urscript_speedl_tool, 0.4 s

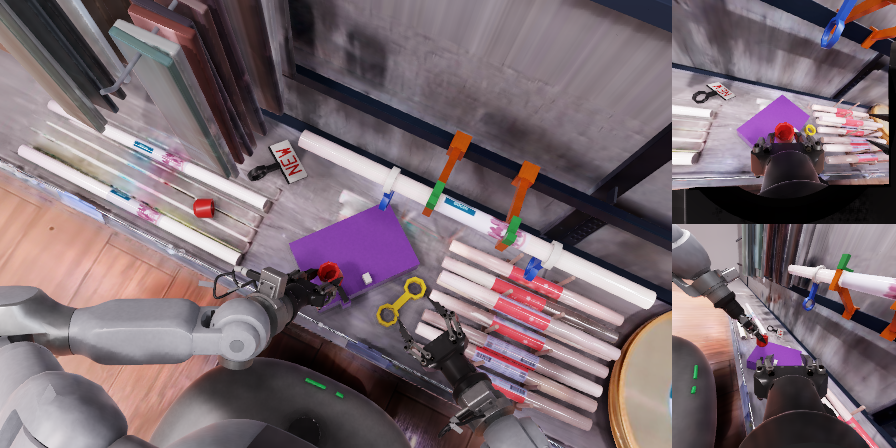R 143 1047 158, -43 45 78, 79 -23 57, 64. L -13 1130 238, 47 76 46, 86 -28 -42, 45. Camera 1291, 0 96 29, 100 0 0

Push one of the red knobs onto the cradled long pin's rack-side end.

speedl(in_tool([0.000, 0.000, 0.000, 0.00, 0.00, 0.00]), a=5) # right
rq_move(85) # right
speedl(in_tool([0.049, 0.249, -0.006, -0.25, -0.04, -0.34]), a=5) # left
rq_move(173) # left
